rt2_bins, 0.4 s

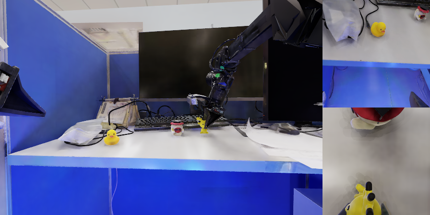R 532 -176 43, 14 34 -93, 99 -1 15, 28. L 205 229 105, 86 -27 -43, -19 -96 22, 88. Camera -39 -3 129, 100 -1 -4, -1 -100 0

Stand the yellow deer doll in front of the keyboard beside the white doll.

0 128 127 122 127 127 126 86 128 128 128 128 128 128 0
